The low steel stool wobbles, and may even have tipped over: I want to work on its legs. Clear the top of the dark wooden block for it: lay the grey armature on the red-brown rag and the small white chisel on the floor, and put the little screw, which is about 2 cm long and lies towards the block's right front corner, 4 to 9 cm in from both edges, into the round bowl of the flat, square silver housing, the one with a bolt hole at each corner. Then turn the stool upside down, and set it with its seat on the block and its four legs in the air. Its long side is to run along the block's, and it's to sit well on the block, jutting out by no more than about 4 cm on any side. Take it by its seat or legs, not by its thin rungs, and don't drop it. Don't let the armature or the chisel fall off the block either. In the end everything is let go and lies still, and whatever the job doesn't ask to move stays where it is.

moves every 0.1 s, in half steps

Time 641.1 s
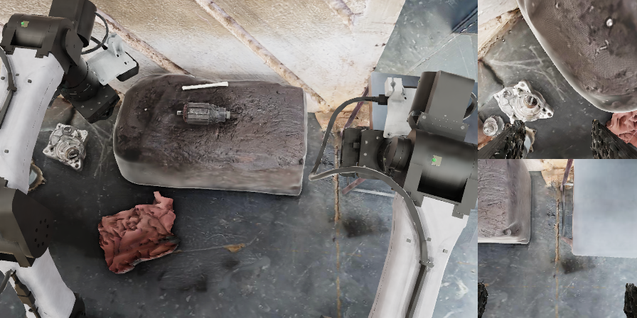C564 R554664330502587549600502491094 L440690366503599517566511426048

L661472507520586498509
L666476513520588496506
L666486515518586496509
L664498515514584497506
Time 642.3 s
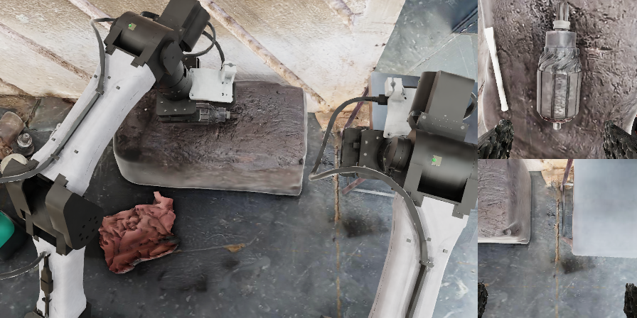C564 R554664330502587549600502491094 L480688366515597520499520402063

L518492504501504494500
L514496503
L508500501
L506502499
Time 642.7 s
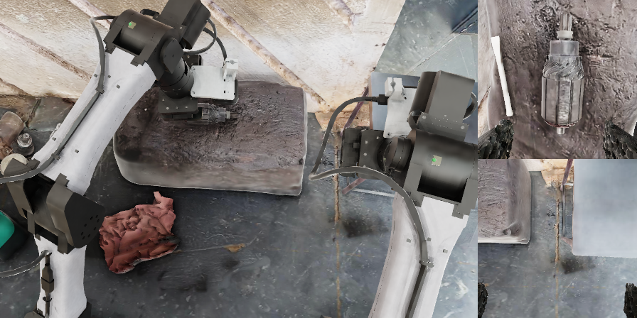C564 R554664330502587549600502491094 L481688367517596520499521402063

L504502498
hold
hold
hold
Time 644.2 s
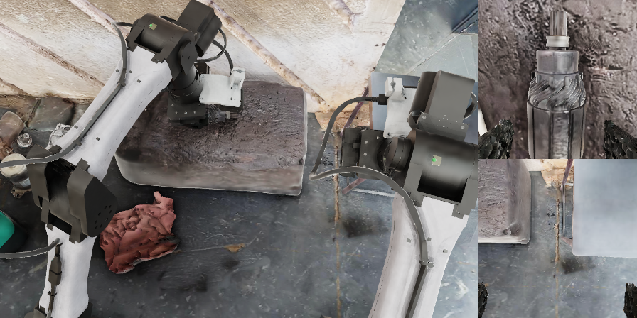C564 R554664330502587549600502491094 L483699368513599511497512401063

L498522504
L498514504498500502494
L498506504500500500494
L498508504500500500488
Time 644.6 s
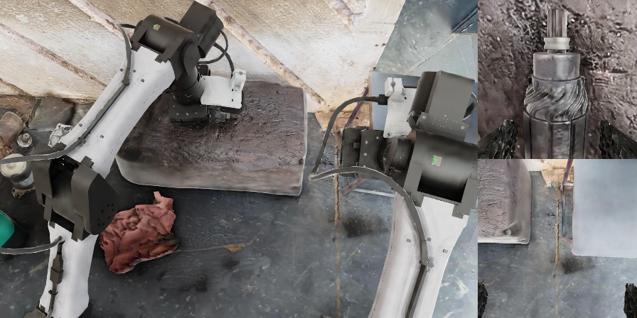C564 R554664330502587549600502491094 L483700368512599510497511401056

L498508504500500500492
L498508504500500500460
L498508502498500500460
L498508502498500500461
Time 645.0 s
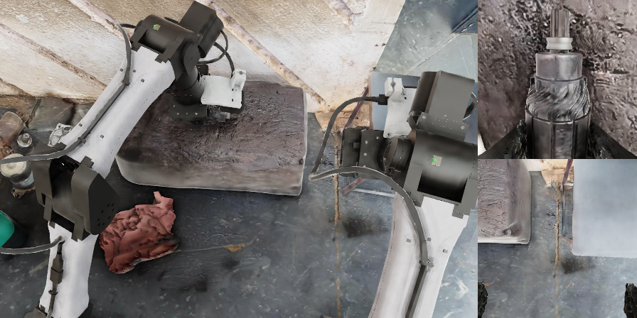C564 R554664330502587549600502491094 L483700368512599510497511401040

L498508502498500502460
L498508502498500500460
L498492498502500500490
L495478494506500497490
L493452487510500495490
L488428481515500491490
L486416477517500490490
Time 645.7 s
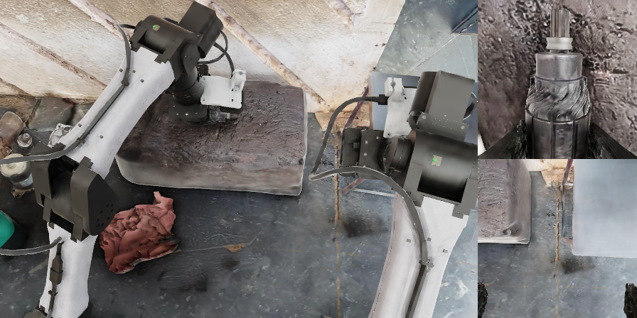C564 R554664330502587549600502491094 L483700368512599511497511401040

L486402477521500488490
L490406483521500488490
L491414487521500488490
L493426489517500490490
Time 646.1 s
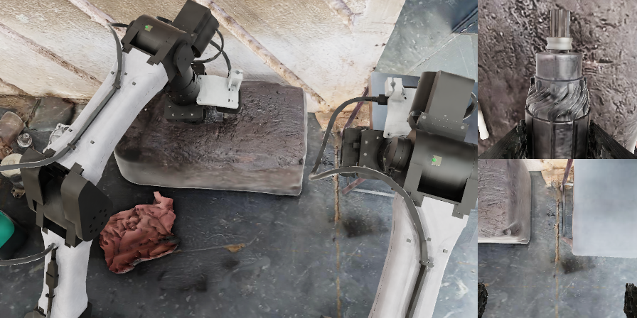C564 R554664330502587549600502491094 L482696366513598512497513401040

L493434491515500491490
L495434492515500491490
L495434492515500491490
L495436492515500491490
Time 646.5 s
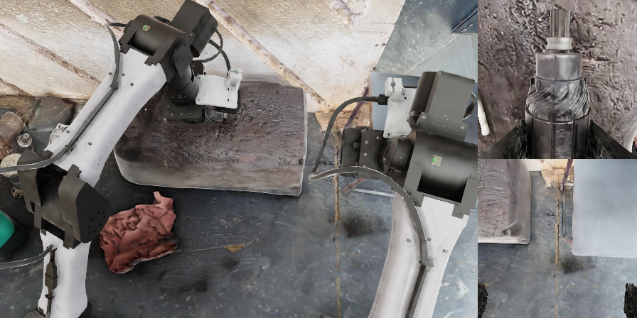C564 R554664330502587549600502491094 L481694366514598514497514401040

L497442492513500493490
L498458496509500493490
L500480500506500497490
L503496506
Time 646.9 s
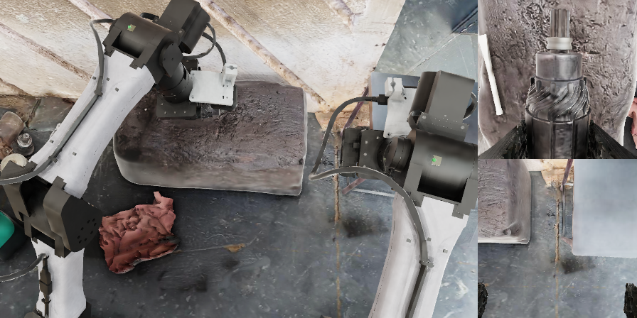C564 R554664330502587549600502491094 L480688364517597518497519402040

L505500508
L505500508
L505500508
L503504506
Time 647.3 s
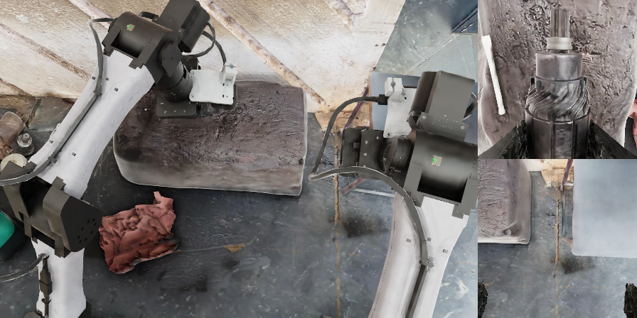C564 R554664330502587549600502491094 L481687365517597519497520402040

L501506506
L501506506
L503506506
L502506504
L501506506
L501506506
L501506506
L502506504
L500506504
L500506504
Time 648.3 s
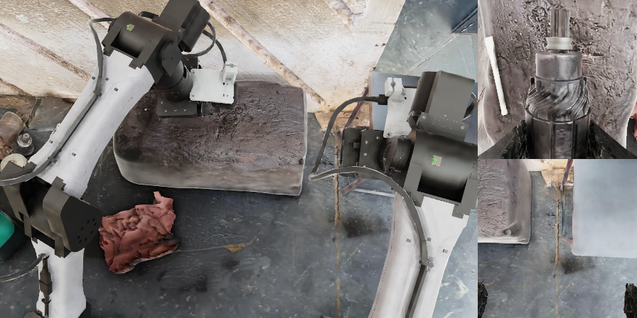C564 R554664330502587549600502491094 L481687365518596520497520402040

L498506502
L500506502
L500506500
L486506481
L472506462498498502490
L445504423498496502490
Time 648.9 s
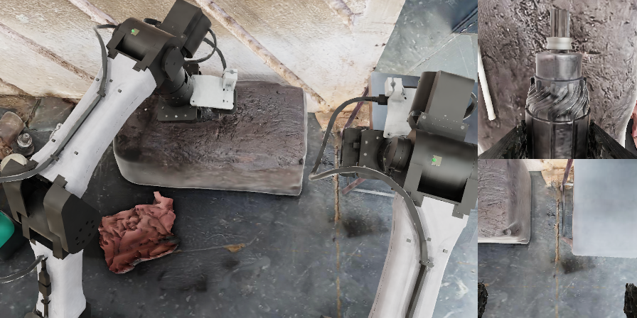C564 R554664330502587549600502491094 L479693363515598516497517401040

L424480392502494500490
L412456375510494497490
L407452378512492495490
L407476382508490497490
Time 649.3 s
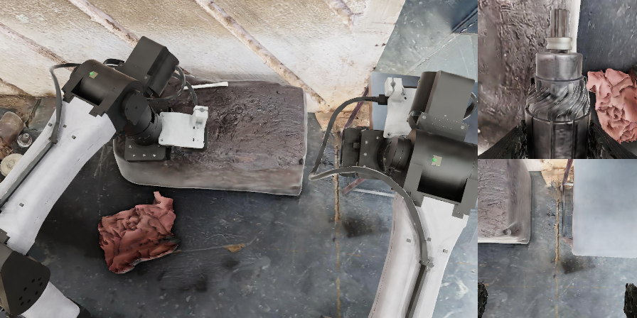C564 R554664330502587549600502491094 L466689344514597518498518402040

L409504382502490502490
L418544391496492502490
L427570400492494503490
L447598430490494501490
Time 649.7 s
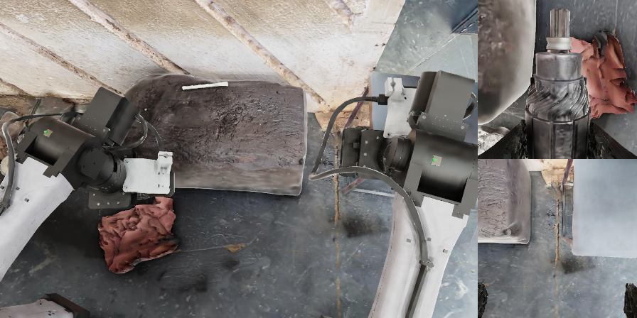C564 R554664330502587549600502491094 L453697326511598515502515401040

L470614455488498499490
L490626479490500497490
L501628492491500495490
L508618497493502493490
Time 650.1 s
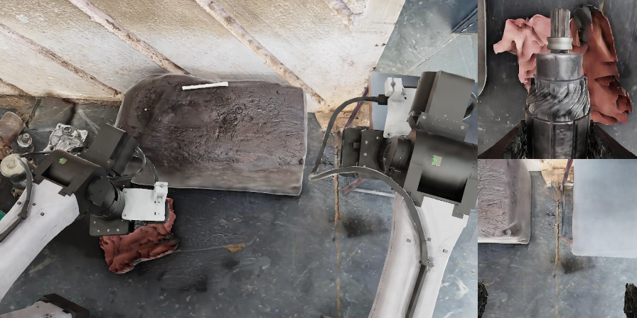C564 R554664330502587549600502491094 L449717321508599508504508400040

L510610499493502493490
L510586499495502492490
L508564497497502492490
L508548495497502492490
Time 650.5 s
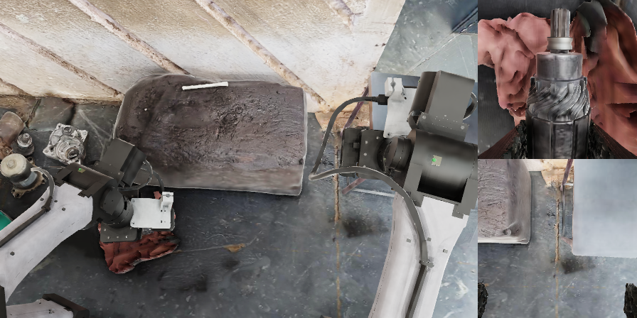C564 R554664330502587549600502491094 L450730322509599508503507400040

L505544491495502494490
L501534484493502495490
L498524480492500497490
L498514478492500497490
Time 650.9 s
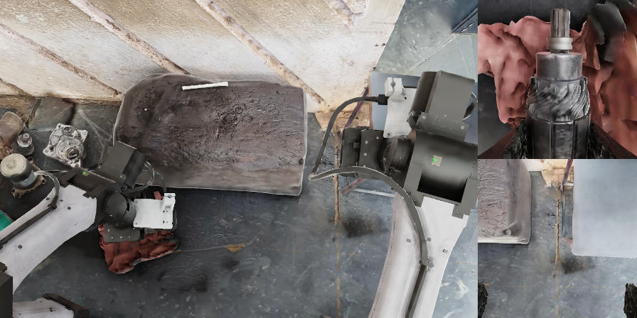C564 R554664330502587549600502491094 L451733324510599510503509400040

L498512478490500497490
L498512474490500497490
L495512472488502497490
L496510474490502499490
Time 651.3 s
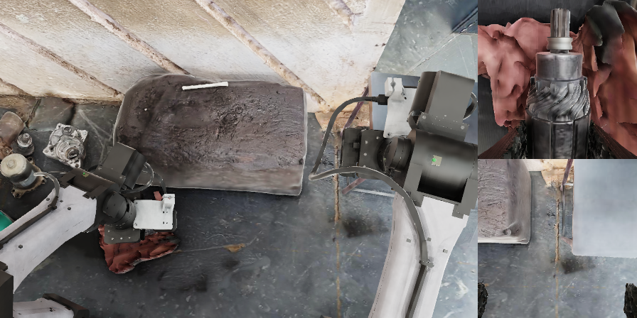C564 R554664330502587549600502491094 L451734323512599508504508400040

L496506480492502499490
L499502486494500501490
L497502488
L497500492
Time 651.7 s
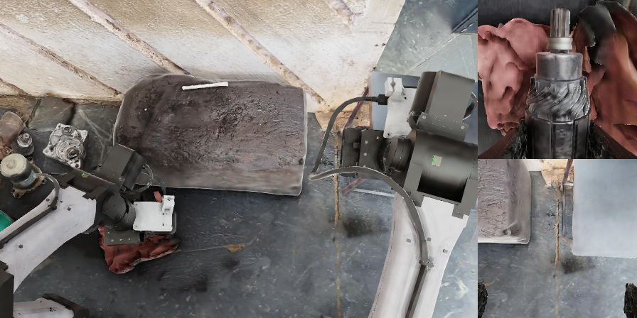C564 R554664330502587549600502491094 L451735322513599507503507400040

L497500492
L497500494
hold
hold
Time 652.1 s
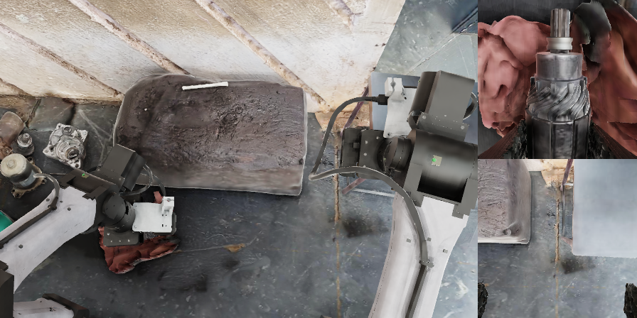C564 R554664330502587549600502491094 L450735321512599506503506400040

hold
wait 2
L500500500500500500514
L500500500500500500512
L500500500500500500511
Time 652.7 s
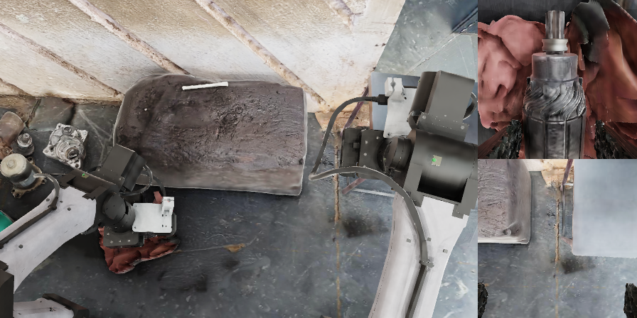C564 R554664330502587549600502491094 L450735321512599506503505400051

L500500502
hold
hold
R474498502 L500476502
R448496505 L500454502
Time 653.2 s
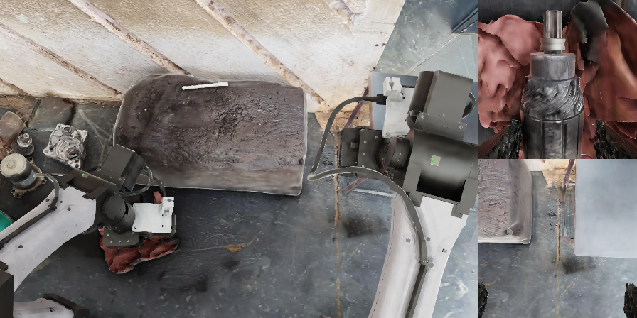C564 R554664330502587549600503491094 L450735321512599505503505400051

R411500518500490496500 L496412500502498500500
R396504528501486490500 L492380501502494500500
R413512540501480484490 L472380484502480502500
R439520554502476478490 L449398469499468506500
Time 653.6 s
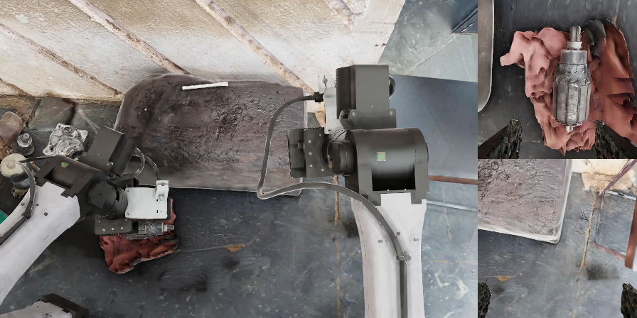C564 R533665333495588547599500510087 L450717323515598513507512401051

R449536577501462470485 L423416449495450509500
R440542594505446463490 L409418446495440511500
R417550608504424457483 L401414451499434512500
R408554619506412453488 L399412451501432514500
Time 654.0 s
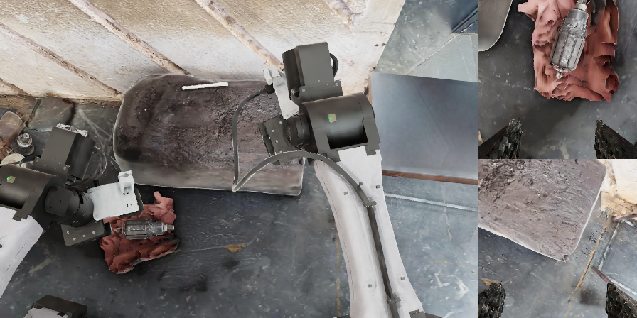C564 R524672343495590544594489533070 L440704318511598517531513406051

R403552627508402451482 L412428456499440512500
R400542632512398451488 L426442461499450512500
R397538630514394453482 L451468472495468511500
R395540626514392451487 L470484485495482509500
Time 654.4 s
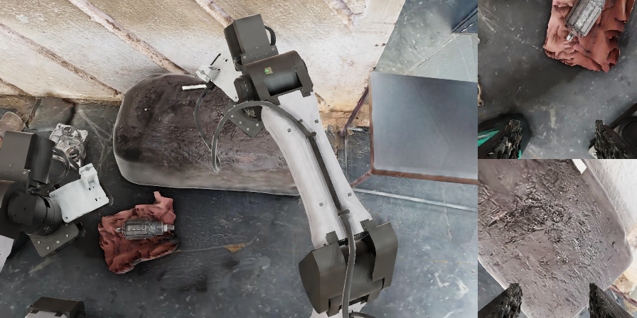C564 R505684363493592539557472577044 L430694312503598520555515418051

R396546620510394451482 L481494494497490508500
R400550616507394449489 L484494501499494508500
R422544589504410455489 L486492503501494508500
R445544555498426458494 L486492505501496506500
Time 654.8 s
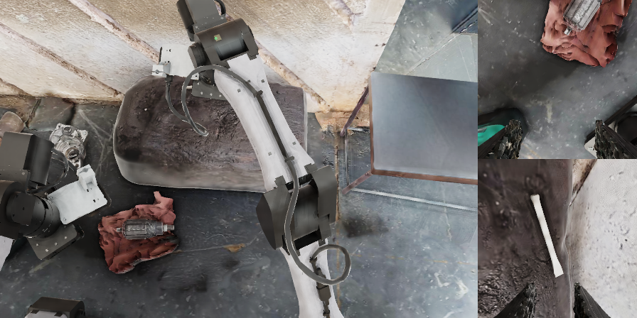C564 R487691384489590542509459591027 L429694311502598518556514418051

R479532514493454468500 L488494505503496506500
R499522492492472477500 L492498505
R512520477488486481500 L496500504
R510516483493492487500
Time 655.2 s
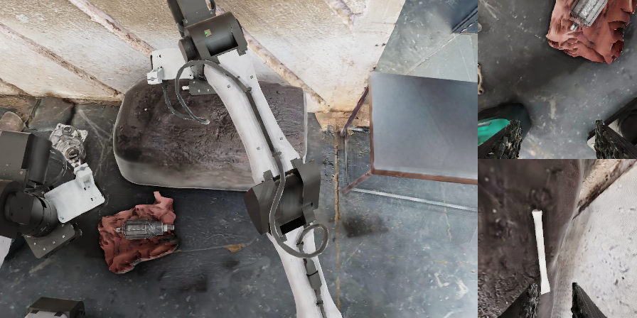C564 R485692386490591540492459591025 L427694311499598519557516420051

R507514489495496488500
R505518491493498491500
R503512492495498492500
R501510494495498494500
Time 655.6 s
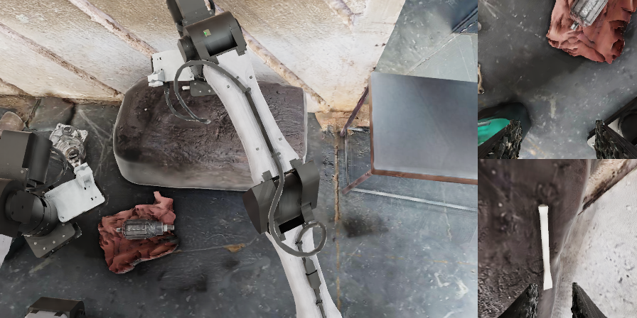C564 R486693385493592539490460591025 L427694312499598519557516420051

R502512496
R500510498
R500506502
hold
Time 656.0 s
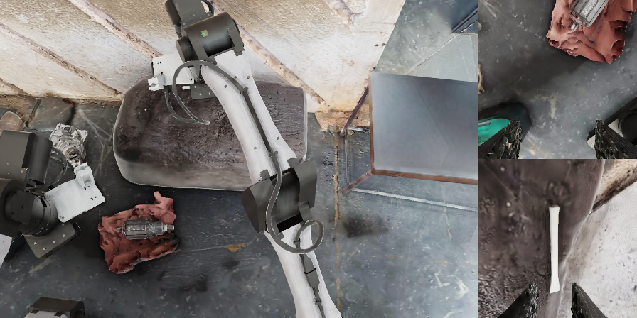C564 R486695384495593537488463592025 L427694312499598519557516420051

R498494502
R498494502
hold
hold
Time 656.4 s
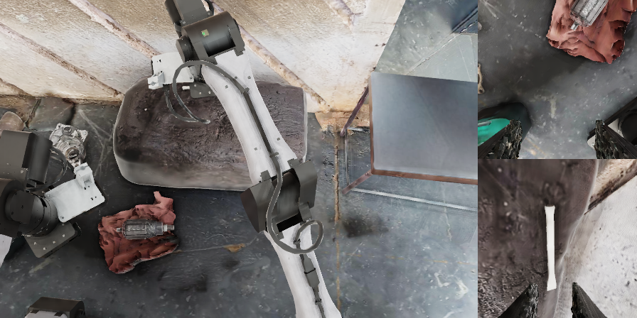C564 R486694384494592538489462592025 L427694312499598519557516420051

hold
hold
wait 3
R498504502
R495508507
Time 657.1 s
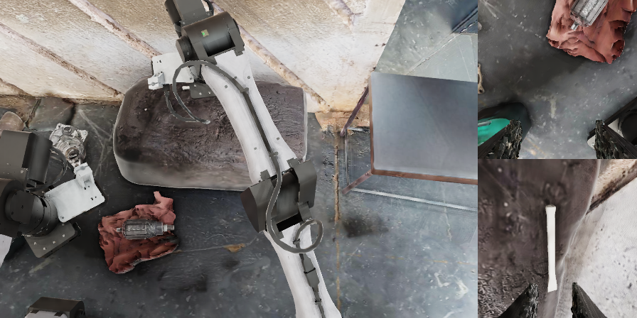C564 R486694385494592538489462592025 L427694312499598519557516420051

R495510507
R493514509
R492516505500498500500
R493512507
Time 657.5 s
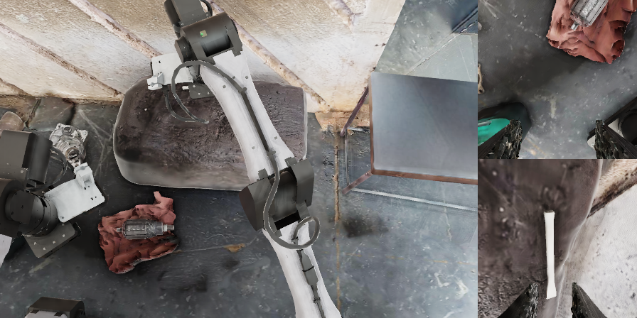C564 R485697385495593536488463592025 L427694312499598519557516420051

R493516507500498500500
R493508511
R493508513502498502500
R493512511500498500500
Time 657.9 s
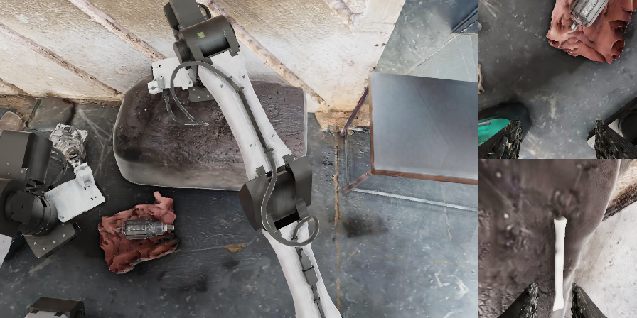C564 R485699386495593535488464593025 L427694312499598519557516420051

R493506511
R498512500
R500518496494498499500
R500514498
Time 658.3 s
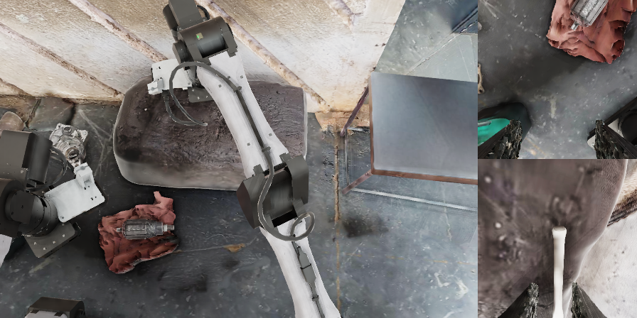C564 R484702386496594534487466593025 L427694312499598519557516420051

R500500500500500500500
hold
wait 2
R500506500500500500487
R500512500500500500487
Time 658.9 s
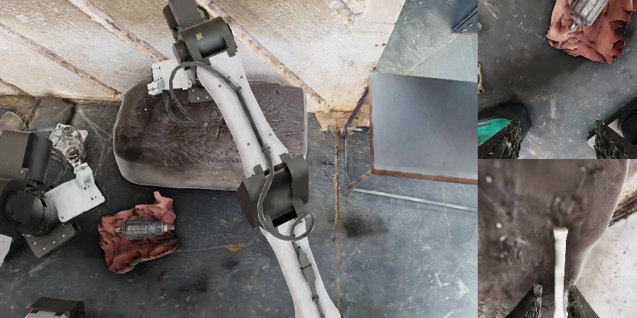C564 R484702386496594533487467593016 L427694312499598519557516420051

R500512500500500500493
R498508504502500502487
R498508504502500500487
R499508506502500502495
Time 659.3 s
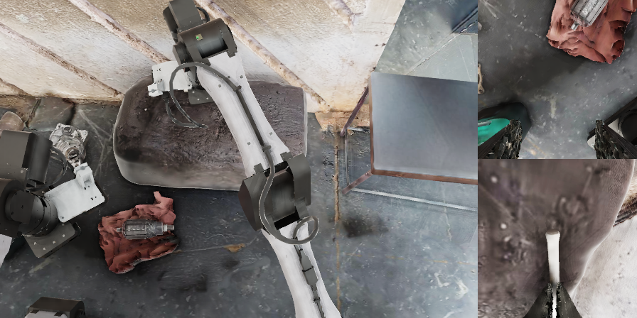C564 R485703386496594533487466593005 L427694312499598519557516420051

R498508504500500500495
R498508502500500500495
R498508502
R500508502
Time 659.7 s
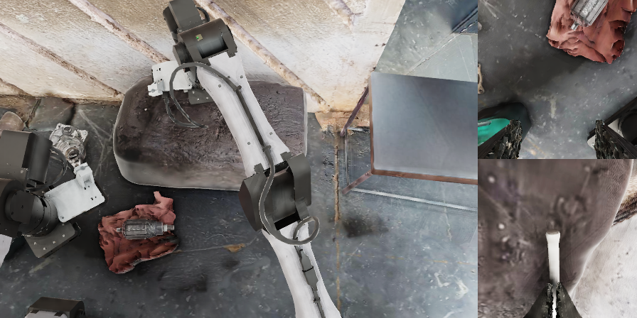C564 R485703386496594534487466593005 L427694312499598519557516420051

R500508502
R498508502
R498508502
R500508502
R498506502
R498506502
R503482494502500502495
R509456483506500503495
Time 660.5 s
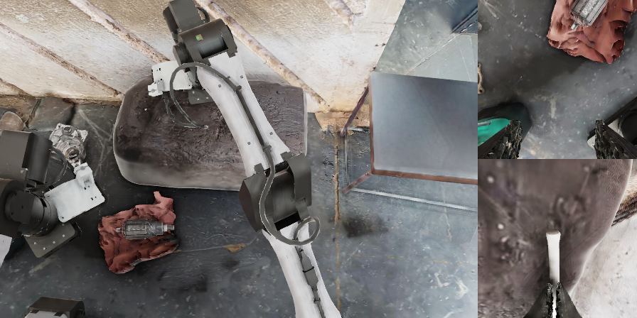C564 R485703386496594534487466593005 L427694312499598519557516420051

R524434450506502503495
R539414418504506504495
R555414380502510504495
R560414364503516506495
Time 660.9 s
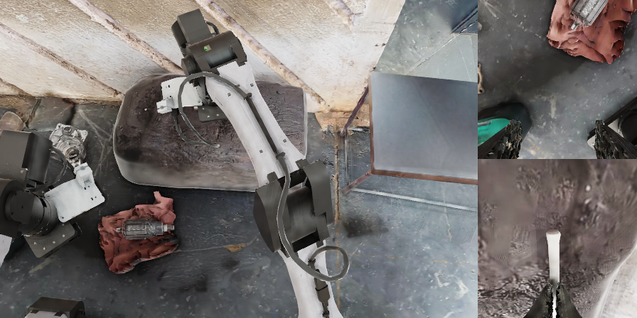C564 R492701371500596527487473595005 L427694312499598519557516420051

R563424354503520506495
R561432358505524506495
R563448358502524504495
R567458355498526502495
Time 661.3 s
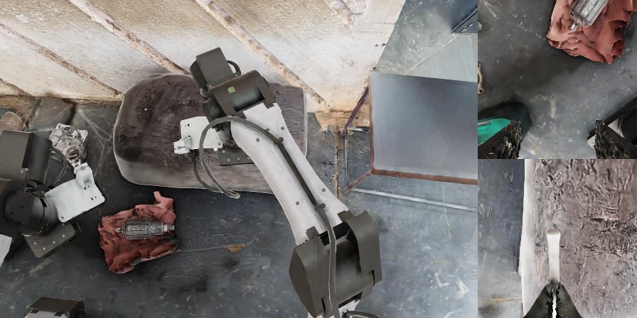C564 R501696349502597523494477597005 L427694312499598519557516420051

R569478355496526500495
R571498353492526499495
R562540368488522497495
R552572389486520497495
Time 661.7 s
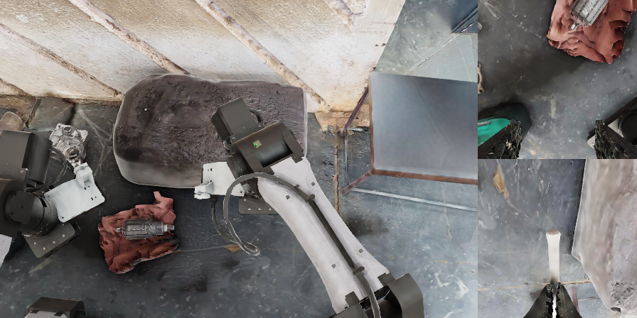C564 R512702324506599515503485599005 L427694312499598519557516420051

R532602431488516499495
R511616469494512505495
R492616501501508510495
R483618516505506512495
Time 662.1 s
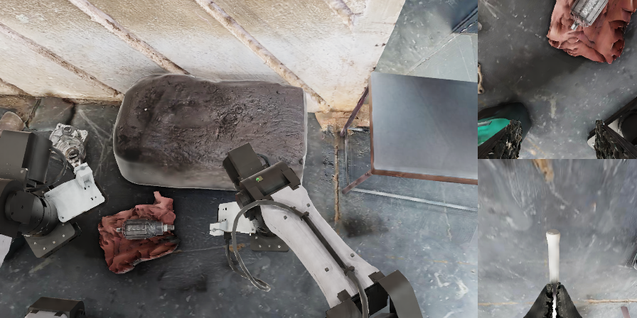C564 R517721315512599505506494600005 L427694312499598519557516420051

R480598522505506514495
R480578524507506513495
R478548526511506515495
R478538524511506513495
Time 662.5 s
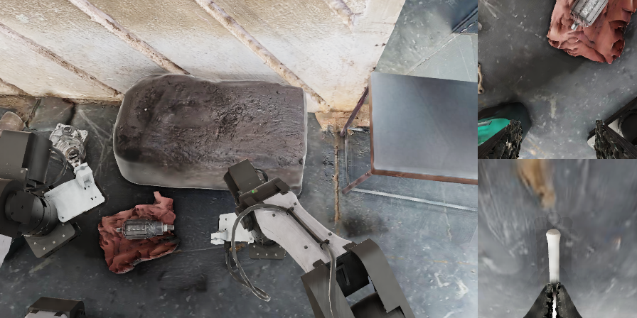C564 R516738315510599505506495600005 L427694312499598519557516420051

R484520518507506511495
R485506513505506510495
R487494511503506510495
R489492507503506508495
